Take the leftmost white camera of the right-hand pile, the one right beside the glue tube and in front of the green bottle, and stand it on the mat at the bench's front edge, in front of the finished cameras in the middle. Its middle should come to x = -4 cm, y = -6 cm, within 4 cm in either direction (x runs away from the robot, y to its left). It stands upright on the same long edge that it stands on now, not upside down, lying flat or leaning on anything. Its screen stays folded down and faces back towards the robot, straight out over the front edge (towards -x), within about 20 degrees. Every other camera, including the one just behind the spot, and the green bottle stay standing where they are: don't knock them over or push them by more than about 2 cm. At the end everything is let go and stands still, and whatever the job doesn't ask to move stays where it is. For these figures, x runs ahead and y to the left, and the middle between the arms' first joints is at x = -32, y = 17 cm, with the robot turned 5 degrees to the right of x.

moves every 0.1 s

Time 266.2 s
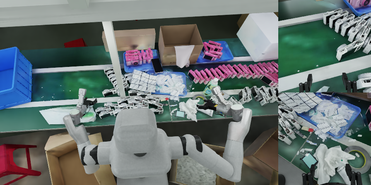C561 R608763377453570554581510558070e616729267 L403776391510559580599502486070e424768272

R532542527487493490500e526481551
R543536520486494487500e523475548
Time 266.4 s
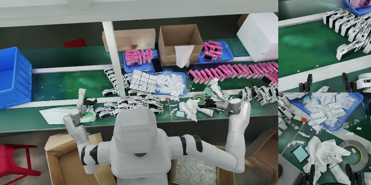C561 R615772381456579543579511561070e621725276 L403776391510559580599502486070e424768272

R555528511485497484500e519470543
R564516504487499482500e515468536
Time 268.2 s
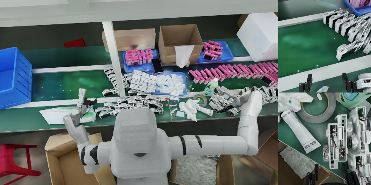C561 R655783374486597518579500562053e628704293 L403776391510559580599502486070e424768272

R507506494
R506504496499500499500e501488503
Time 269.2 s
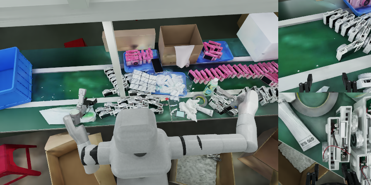C561 R657790372492599510578500563053e628704297 L403776391510559580599502486070e424768272

R499504501
R498503503
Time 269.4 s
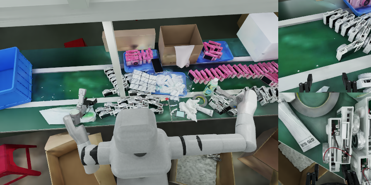C561 R656790372492599510578500563053e628705297 L403776391510559580599502486070e424768272

R500503501499501499500
R500503500e500497505
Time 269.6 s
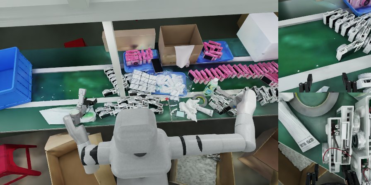C561 R656791372493599509578500562053e628705298 L403776391510559580599502486070e424768272

R499503501499500500500e500496505
R503501501498500498500
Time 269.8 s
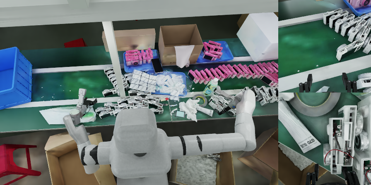C561 R656792372494600507578500563053e628705298 L403776391510559580599502486070e424768272

R501500503
R499502502
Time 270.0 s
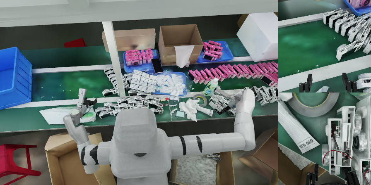C561 R656792373494600507578500562053e627705299 L403776391510559580599502486070e424768272

R500503500499500499500
R500503500
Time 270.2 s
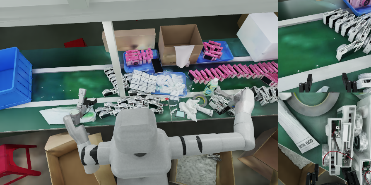C561 R657793373495600507578500563053e627706299 L403776391510559580599502486070e424768272

R499503501499500499500
R500502500
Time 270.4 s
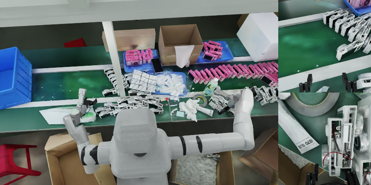C561 R656793373496600506578499563053e627706300 L403776391510559580599502486070e424768272

hold
Re500495503
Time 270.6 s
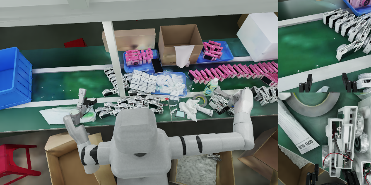C561 R656794373496600506578500563053e627706300 L403776391510559580599502486070e424768272

Re500495503
R502498500
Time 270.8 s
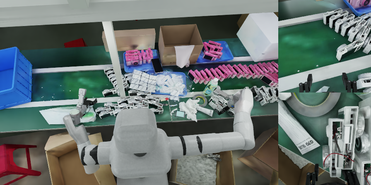C561 R656793373496600506578500563053e627706300 L403776391510559580599502486070e424768272

hold
hold
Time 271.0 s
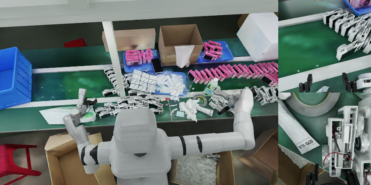C561 R656793373496600506578500563053e627705300 L403776391510559580599502486070e424768272

hold
hold
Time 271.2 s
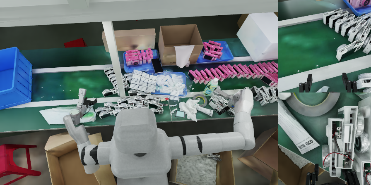C561 R656793373496600506578500563053e627705300 L403776391510559580599502486070e424768272

hold
hold
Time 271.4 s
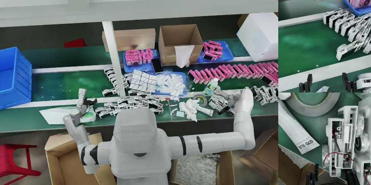C561 R656793373496600506578500563053e627705300 L403776391510559580599502486070e424768272

hold
R500500500500500500460
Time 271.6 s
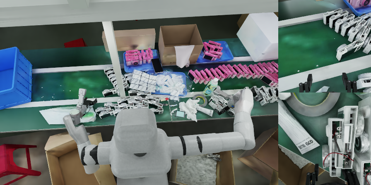C561 R656793373496600506578500563047e627705300 L403776391510559580599502486070e424768272

R500500500500500500460
R500500500500500500460
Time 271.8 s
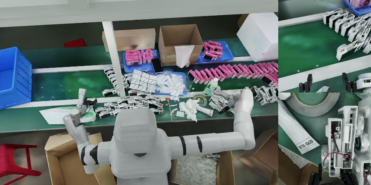C561 R656793373496600506578500563037e627705300 L403776391510559580599502486070e424768272

R500499500500500501464
R500499500500500501464
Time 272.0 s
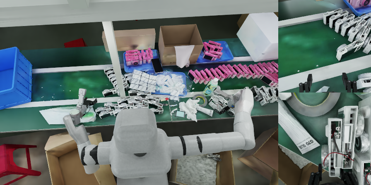C561 R656793373495600506578500563037e627705300 L403776391510559580599502486070e424768272

R500499501500500500464
R499494499
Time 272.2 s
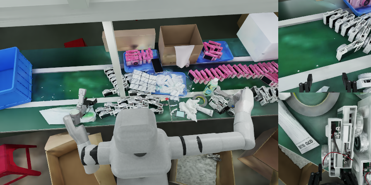C561 R656793373496600506578500563037e627705300 L403776391510559580599502486070e424768272

R497488498500498500490
R493481496498492498490
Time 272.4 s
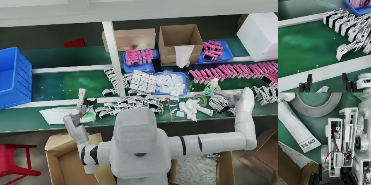C561 R655790372496600505576500565037e628702299 L403776391510559580599502486070e424768272

R488477495497487497490
R483475499497485497490
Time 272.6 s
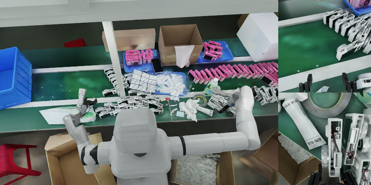C561 R652785372497600502569500572037e628698298 L403776391510559580599502486070e424768272

R481475501496484496490
R477475508498483497490
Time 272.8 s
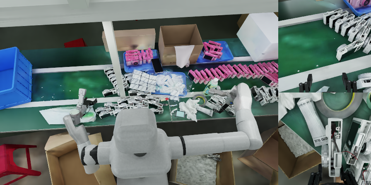C561 R648781371500600499560501580037e629696298 L403776391510559580599502486070e424768272

R476473512500483498490
R477474512500483499490
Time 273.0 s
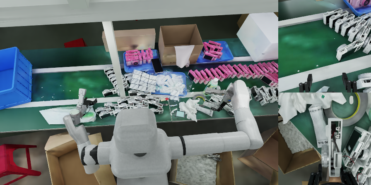C561 R643776373502600499550500587037e629695298 L403776391510559580599502486070e424768272

R477475512501483500490
R487484508500490500490
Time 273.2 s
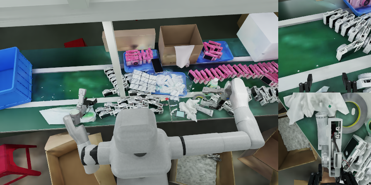C561 R639772375502600501541499591037e629693297 L403776391510559580599502486070e424768272

R497493503
hold
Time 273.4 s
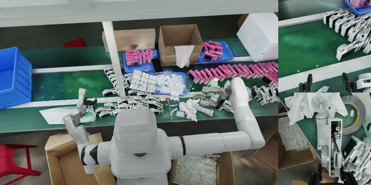C561 R638771376502600501540498592037e629693297 L403776391510559580599502486070e424768272

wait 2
R499500501500498500490e500500500
R494501503501493500490e500501500
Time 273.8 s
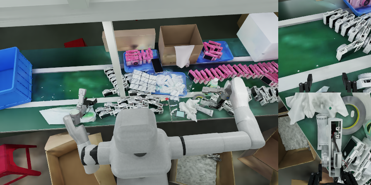C561 R638771376502600501539498592037e629693297 L403776391510559580599502486070e424768272

R485503507501487499490e500502501
R477505509502481499490e500504502
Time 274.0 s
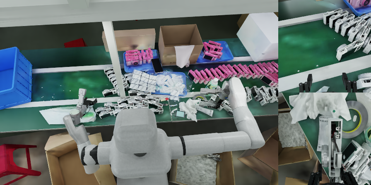C561 R636772376503600501530498595037e629693298 L403776391510559580599502486070e424768272

R466504514504474500490e500504503
R460503514504469499490e499504504
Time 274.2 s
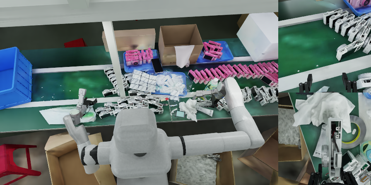C561 R628773380503600505506495600037e629694298 L403776391510559580599502486070e424768272

R451504513504464499490e499505506
R443501514505460500490e499504507
